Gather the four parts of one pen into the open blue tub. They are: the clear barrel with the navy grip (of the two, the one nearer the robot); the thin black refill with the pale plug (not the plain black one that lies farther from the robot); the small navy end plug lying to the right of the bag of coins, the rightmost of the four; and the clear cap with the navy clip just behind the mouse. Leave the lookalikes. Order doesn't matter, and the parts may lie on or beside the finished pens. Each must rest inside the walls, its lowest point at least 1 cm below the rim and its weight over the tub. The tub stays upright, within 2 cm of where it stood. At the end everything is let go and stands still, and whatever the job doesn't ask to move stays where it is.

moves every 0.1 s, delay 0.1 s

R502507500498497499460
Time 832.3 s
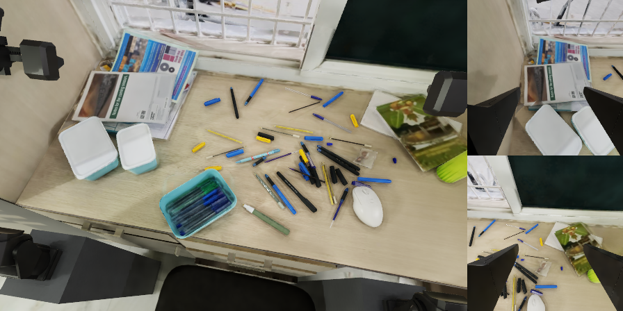C561 R597577325507562578600500491087 L403582351509568573599502486087

R505514500497494497460
R508528501492486494460
R512537502488480491477
R512539501485475489500
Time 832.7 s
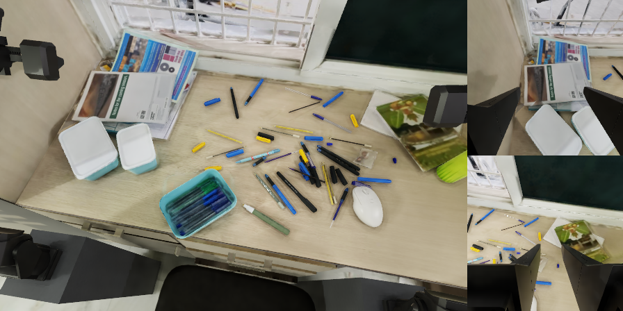C561 R600585325501567574600494504027 L403582351509568573599502486087

R512537500484474488500
R511534500484473488500
R510533500484474489500
R510531500484474489500
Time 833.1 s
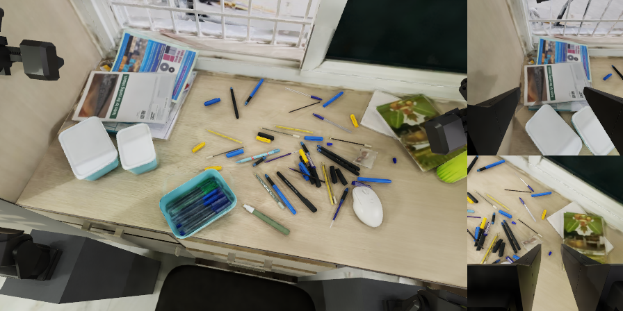C561 R604598324489581557592486537026 L403582351509568573599502486087

R511531500484473488500
R512531501484473488500
R512531500485474488500
R512533500485474488500
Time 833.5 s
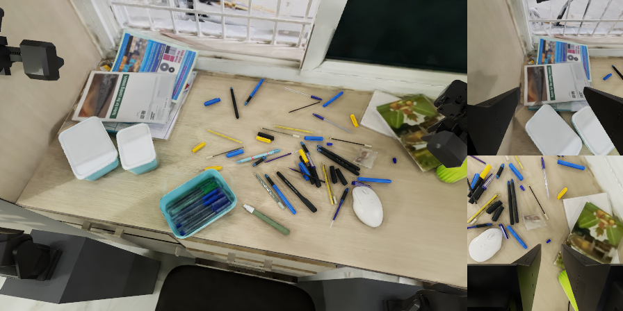C561 R608611324485593532568486572026 L403582351509568573599502486087

R511535500484473488500
R511539501484475489500
R510541501486476489500
R509536500491484492500
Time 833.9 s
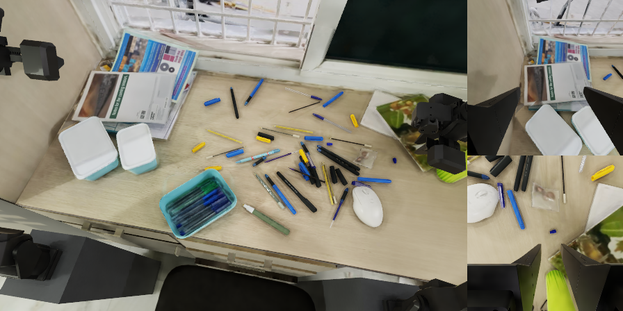C561 R613627324494600504532498595026 L403582351509568573599502486087

R506531500495491495500
R503521501498497499500
R501515500
R500506501
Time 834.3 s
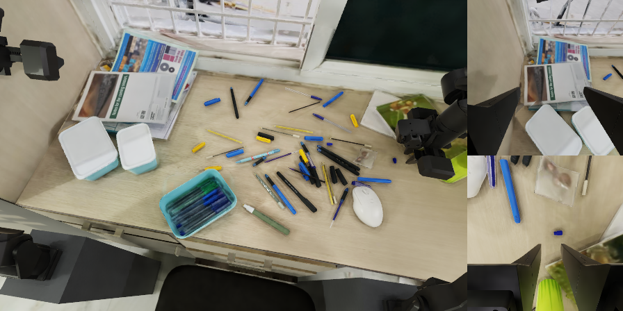C561 R615639324499600496520504598026 L403582351509568573599502486087

hold
hold
hold
R499505507500499499500
R498509513501497499500
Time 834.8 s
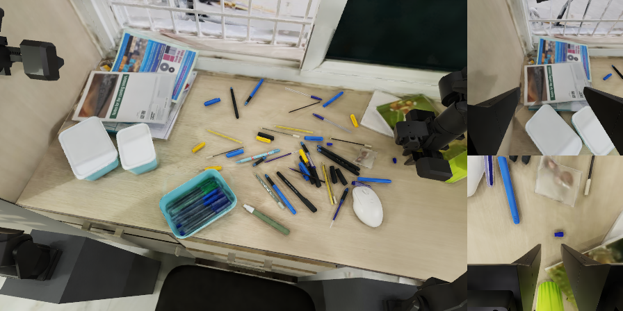C561 R615640324499600496520504598026 L403582351509568573599502486087

R498512511501497500500
R499513507500497500500
R500511503
R500510501
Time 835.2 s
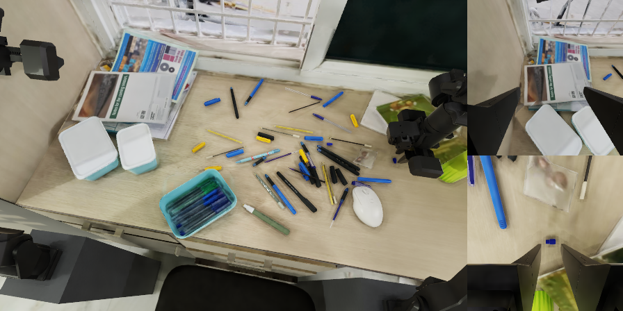C561 R614645327499600497516503599026 L403582351509568573599502486087

R500508499
R500507500
R499507500
R500506500
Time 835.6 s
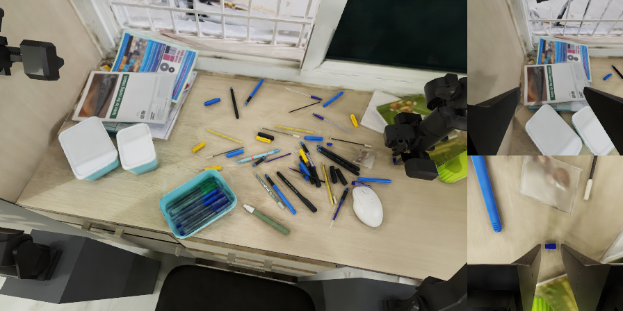C561 R614648328499600497516503599026 L403582351509568573599502486087

R500504500
hold
hold
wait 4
R500500500500500500474
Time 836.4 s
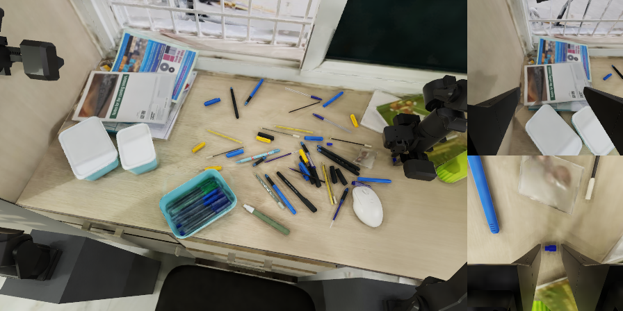C561 R614649328499600497516503599026 L403582351509568573599502486087

R500500500500500500474
R500501499500500500488
R500501499500500500490
R500500499500500500490
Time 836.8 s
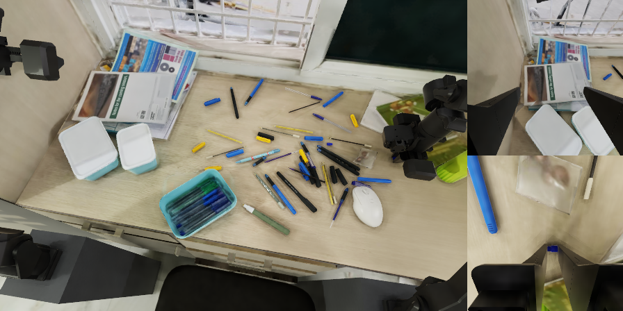C561 R614649328500600498516502599010 L403582351509568573599502486087

R499501499499500500490
R500496499
R500491500
R500483500
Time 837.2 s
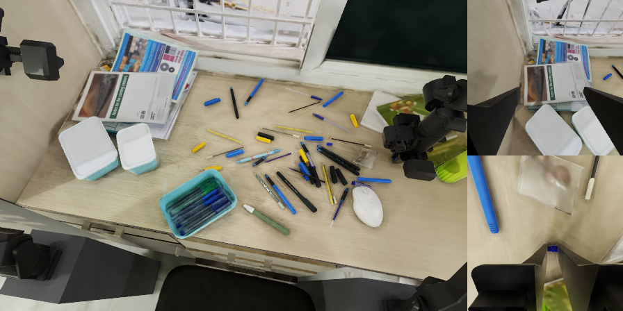C561 R614649327500600496516504599010 L403582351509568573599502486087

R500476501
R500477501
R500482501
R500490501
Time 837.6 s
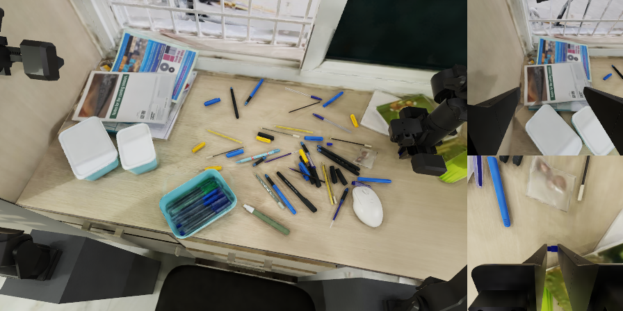C561 R614641327499600496516504599010 L403582351509568573599502486087

R501496502
R500499501
hold
R492498499
R484497497
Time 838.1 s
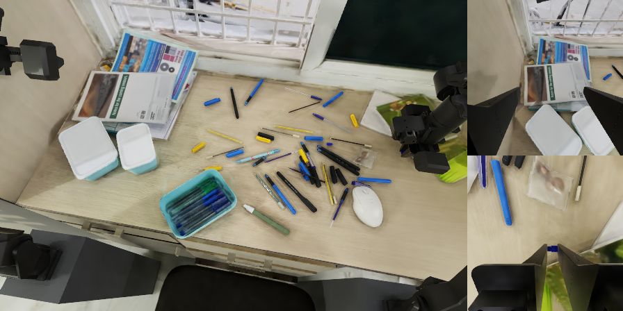C561 R614639327500600496515504599010 L403582351509568573599502486087

R469496494501500501490
R459496492501499501490
R446495490502497501490
R438493489502496502490
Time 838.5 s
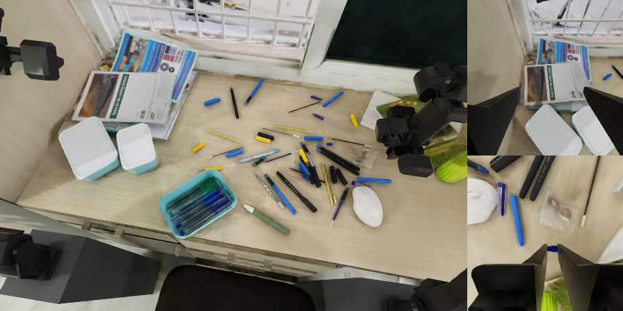C561 R603638325499600497515503599010 L403582351509568573599502486087

R434493487502495503490
R434494486502495503490
R434493486503495502490
R433493487503495503490
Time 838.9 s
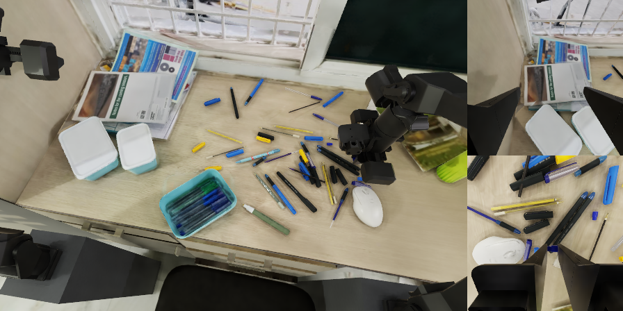C561 R575635320497600500507501600010 L403582351509568573599502486087

R434493487503494503490
R435493487503494503490
R434493487503494503490
R434493488503494503490
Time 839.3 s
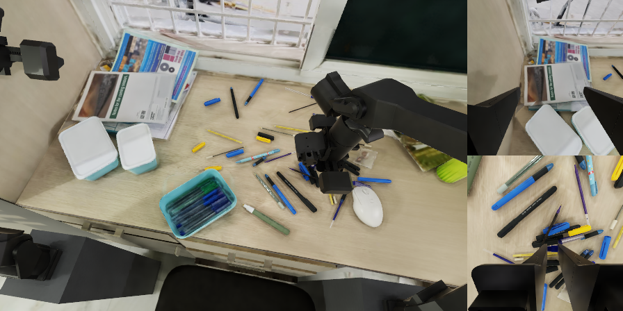C561 R552633315494600503500497600010 L403582351509568573599502486087

R434493487503494503490
R433493487503494503490
R434494487503495503490
R434493487502495503490
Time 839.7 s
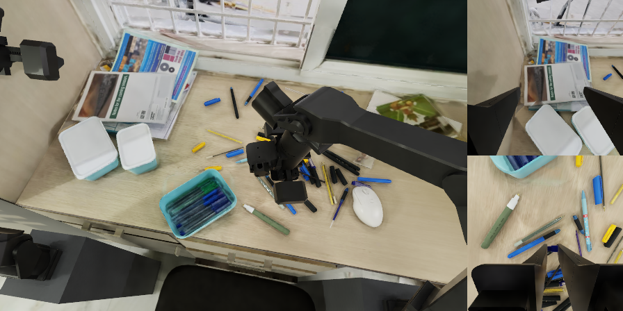C561 R521631309489599506491493599010 L403582351509568573599502486087

R435494487502496502490
R435493487502496503490
R441496489502497502490
R446498490502498501490
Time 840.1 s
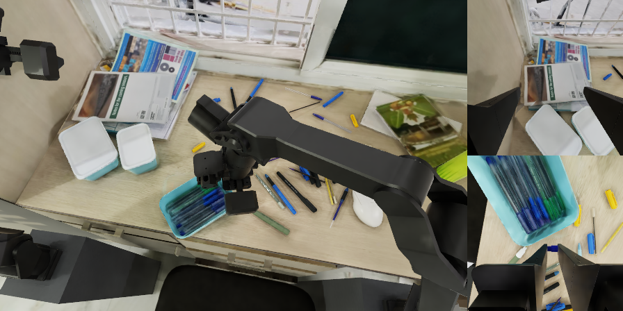C561 R495629304486599508485490598010 L403582351509568573599502486087

R459509492
R468519494
R484524497
R494523500
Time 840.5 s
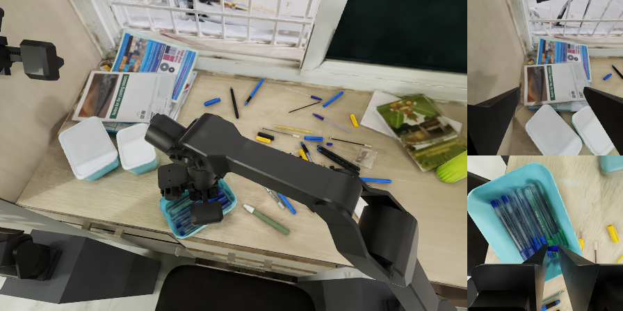C561 R480635300486599509484489598010 L403582351509568573599502486087

R499518501
R500513501
R500506500500500501514
R500503500500500501513
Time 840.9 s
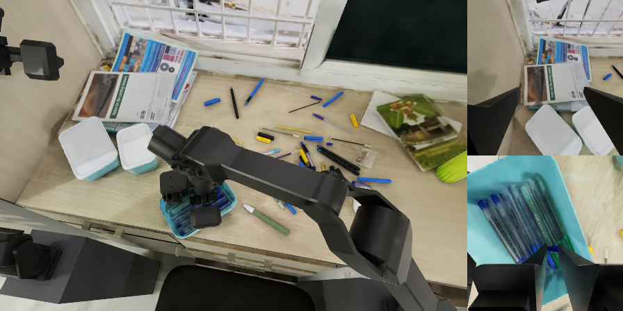C561 R480642301486599509484489598011 L403582351509568573599502486087

R499499500500500500512
hold
hold
hold
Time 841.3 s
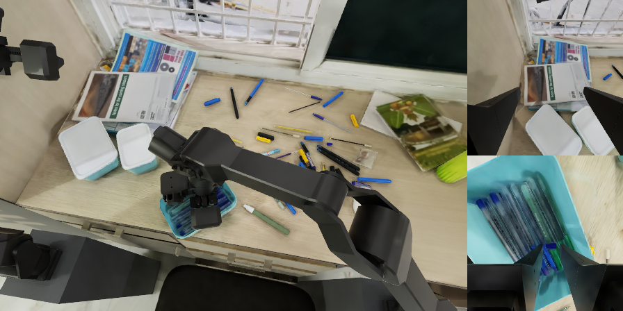C561 R480642301486599509484489598022 L403582351509568573599502486087

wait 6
R500492500
R500483500
R508472503
R516464507
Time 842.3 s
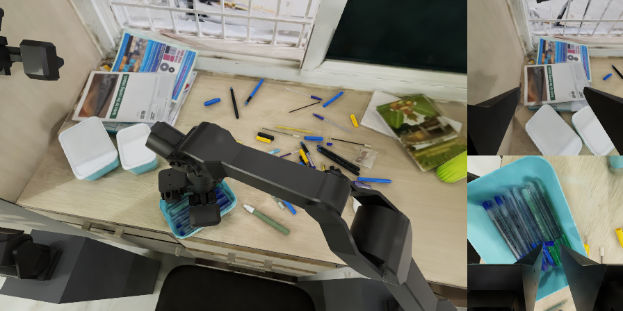C561 R480637301486599509484489598022 L403582351509568573599502486087

R537475516499503500500
R555490522498505499500
R564501526497507498500
R564503526497507497500
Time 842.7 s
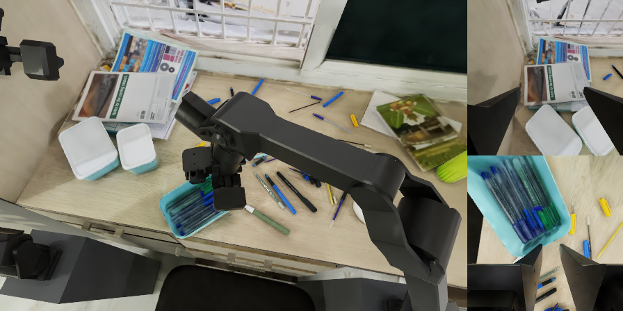C561 R497629308487599508489491599022 L403582351509568573599502486087

R564504525498507497500
R564505525497507497500
R564504525497508497500
R563504525497509497500
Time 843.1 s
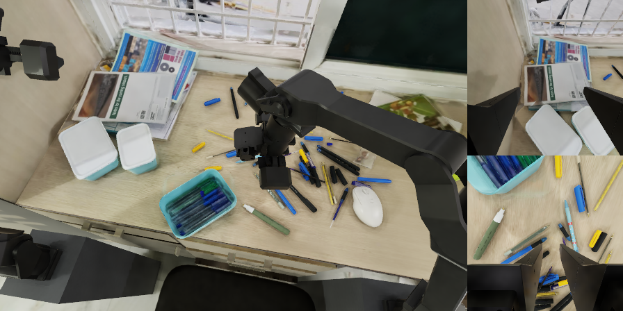C561 R519630317491599505498494600022 L403582351509568573599502486087

R563505525497508497500
R564504525497508497500
R564504525497508497500
R563504525497508497500
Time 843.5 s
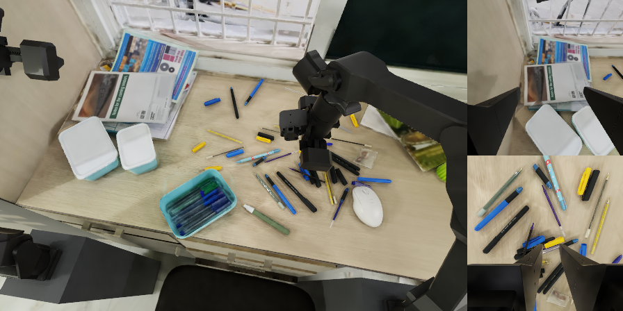C561 R548631328495600501511499599022 L403582351509568573599502486087

R562505525497507497500
R561505525497506498500
R554509521498505498500
R547512519499504499500
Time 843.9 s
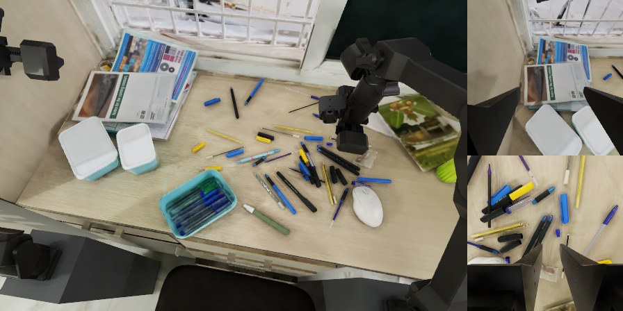C561 R572633338499600498520503598022 L403582351509568573599502486087

R533517514
R524521510499502499500
R511520504
R504515502
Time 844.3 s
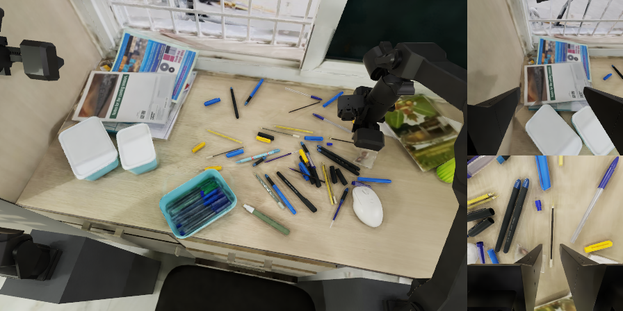C561 R585640343500600496524504597022 L403582351509568573599502486087

R501508501
R500503500
hold
hold
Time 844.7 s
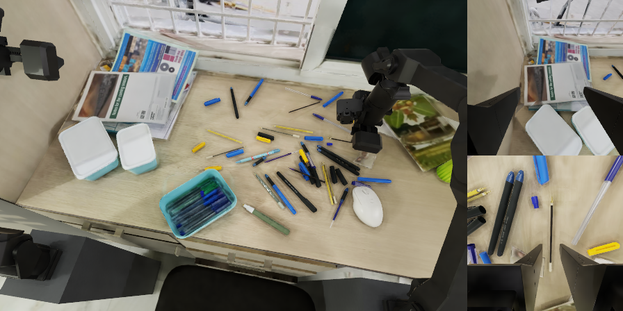C561 R586643343500600496524504597022 L403582351509568573599502486087

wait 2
R500503501500499500491
R499505502500499500491
R499507502
R499507501
R499508501
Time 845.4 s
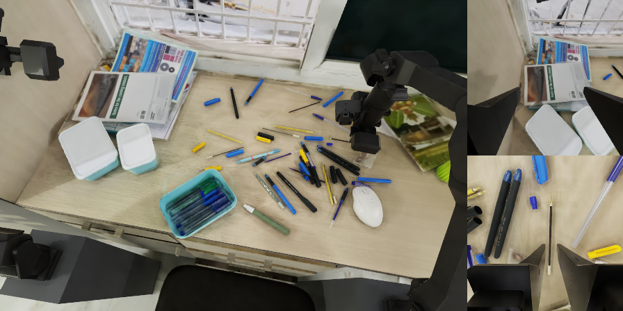C561 R586645343500600496523504597015 L403582351509568573599502486087

R500509501
R500510500
R500509500
R500506500
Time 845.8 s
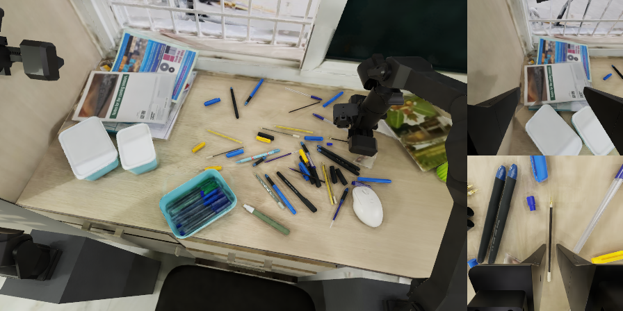C561 R585648343500600496523504597013 L403582351509568573599502486087

R500503500
R500503499500500500486
R500503499500500500486
R499503498
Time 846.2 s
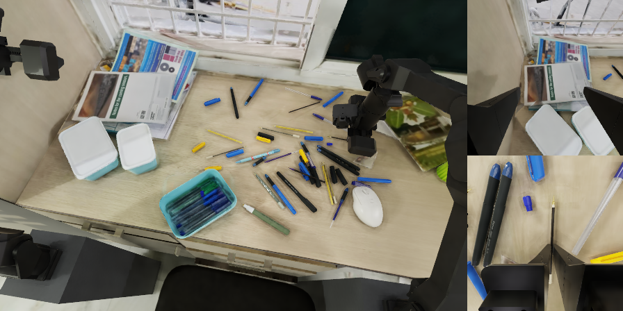C561 R586649344500600498523502597001 L403582351509568573599502486087

R499502498
R499502498
R499502498
R499498498
R500493499
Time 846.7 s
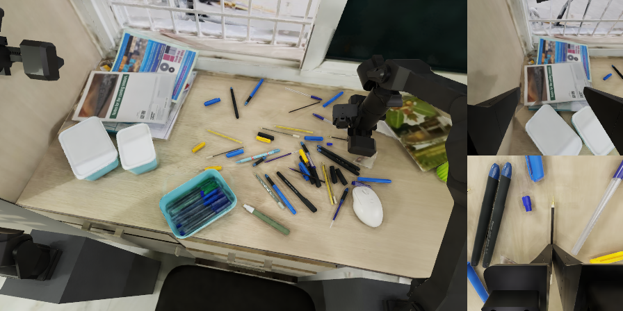C561 R586649344500600498523502597000 L403582351509568573599502486087

R500484499
R500477501
R500478501
R500483501
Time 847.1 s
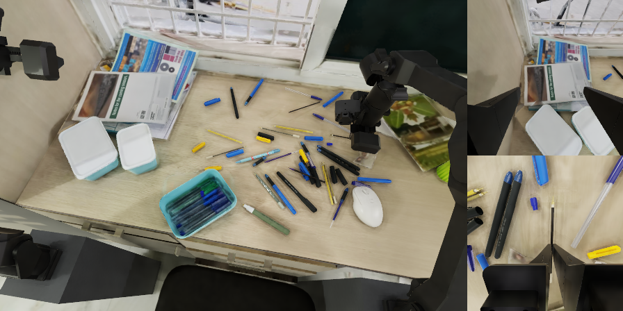C561 R585643343500600496523504597001 L403582351509568573599502486087

R500490501
R500496501
hold
hold
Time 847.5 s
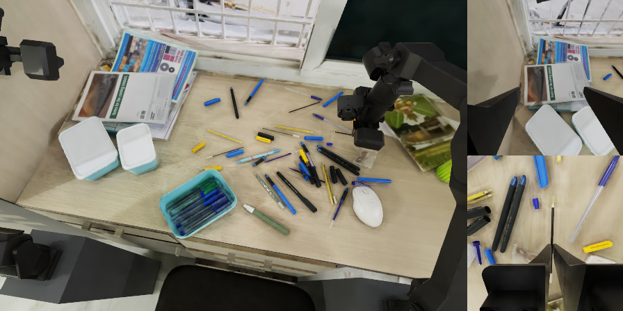C561 R585640343500600496523504597001 L403582351509568573599502486087

hold
hold
R501498501
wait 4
R493499497
R486498494
R473496487500497500499
R462495483501494500499
R450493477502491500499
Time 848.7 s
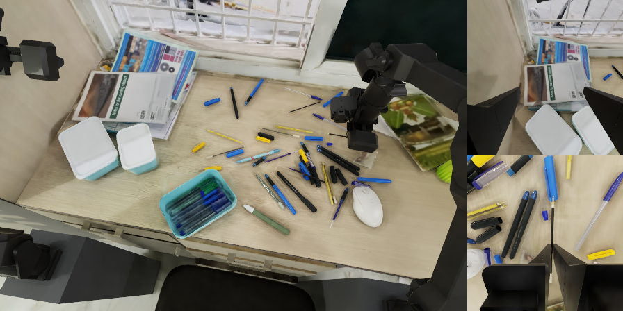C561 R578639340500600497520503598001 L403582351509568573599502486087

R444492474503489500499
R441491473503487501499
R442491472503485501499
R441491473504484501499
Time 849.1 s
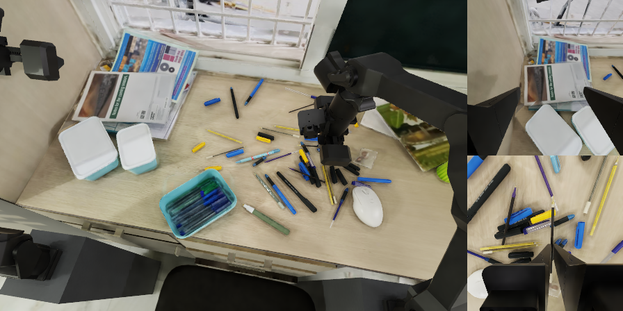C561 R555635330500600500504500600001 L403582351509568573599502486087

R440492472503483500499
R441491473504483500499
R441490473504482501499
R441491474504482501499
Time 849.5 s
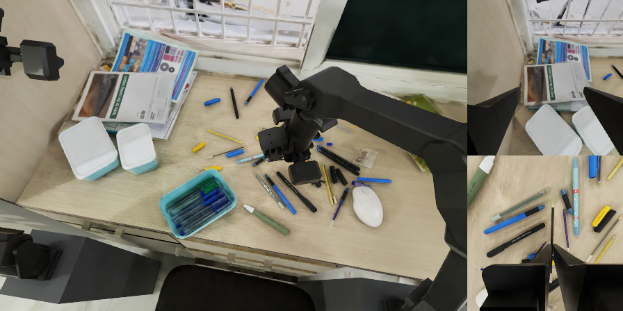C561 R531632319498600505480495598001 L403582351509568573599502486087

R440493473504483501499
R441495473504484501499
R440496473503484500499
R441496473503486500499
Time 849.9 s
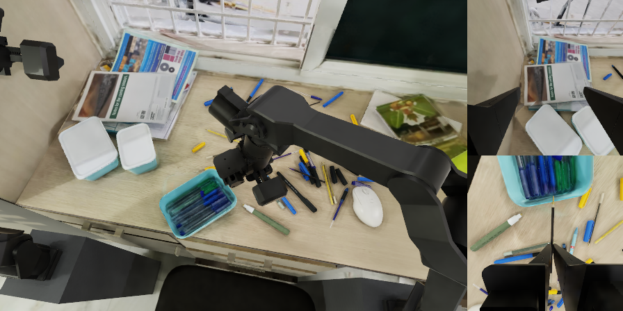C561 R507629308495599509458489590001 L403582351509568573599502486087

R442496474503488501499
R448500476502491501499
R452503478501493500499
R467515485501497499499
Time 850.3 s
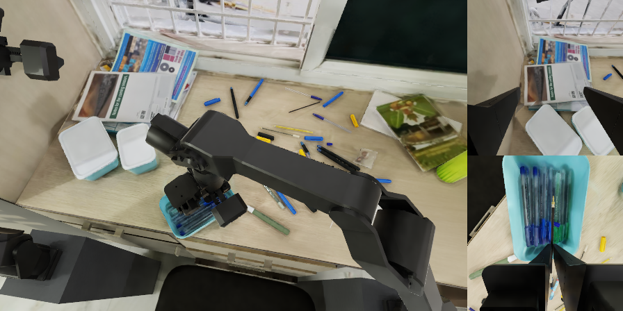C561 R484629298493599512444487582001 L403582351509568573599502486087

R479524491
R491529497
R498526500
R500519500
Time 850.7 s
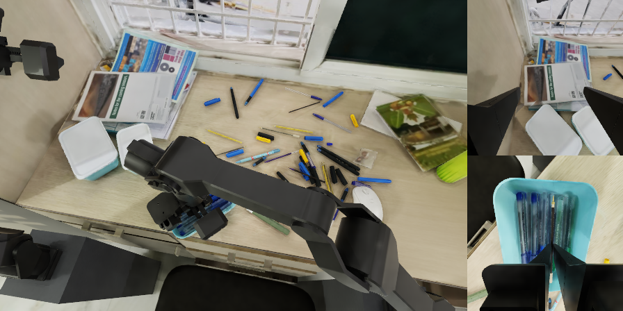C561 R477639294494599512442487581001 L403582351509568573599502486087

R500513500
R500506501500500501514
R500503501500500500513
R500501500500500500511
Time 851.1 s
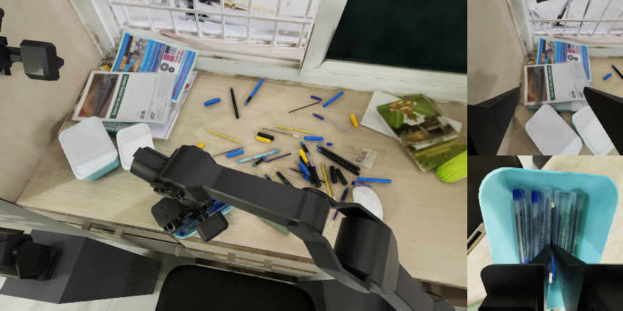C561 R477643294494599512442486581002 L403582351509568573599502486087

hold
hold
hold
hold
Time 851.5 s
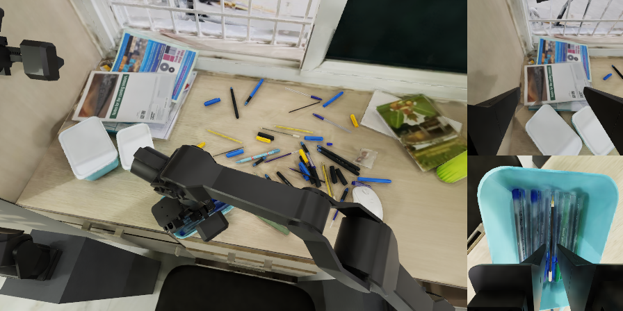C561 R477643294494599512443486581013 L403582351509568573599502486087

hold
R500492500
R500483500
R504468504500501501500
R510459508500503501500
R530471524499509502512
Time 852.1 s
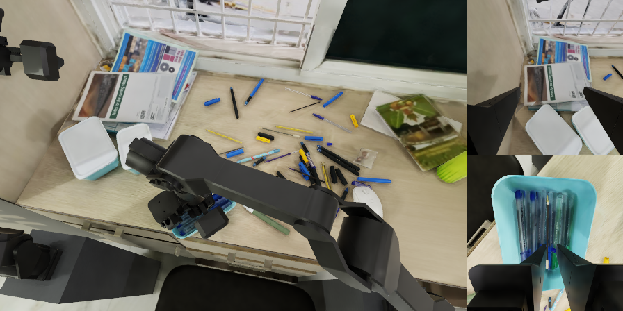C561 R478635296493599513444486581013 L403582351509568573599502486087

R546486536499514504512
R554499544498518505506
R554503543498519505500
R553503543498521506500
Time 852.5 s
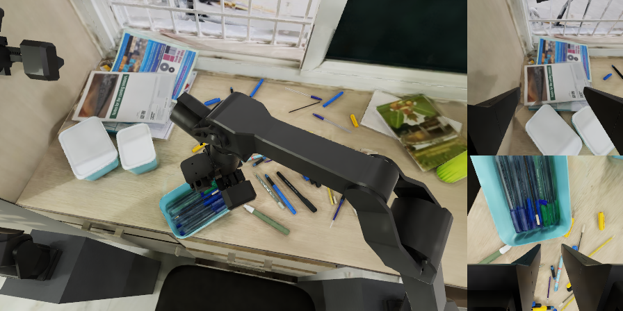C561 R496629310491599513462485591026 L403582351509568573599502486087

R554504543498522507500
R554504543498523507500
R554504542497524507500
R554504543497524507500
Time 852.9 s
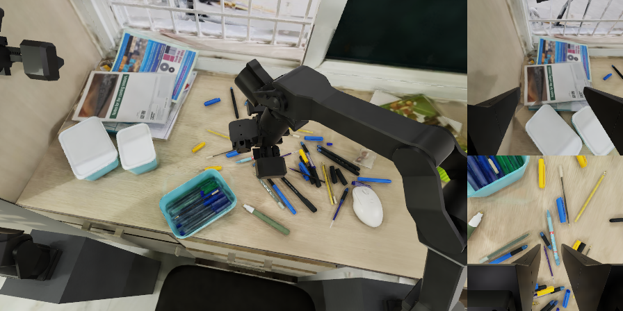C561 R518630327486598513493486599026 L403582351509568573599502486087

R554504543498524507500
R554505543498523506500
R554504543498523506500
R553504543498521506500
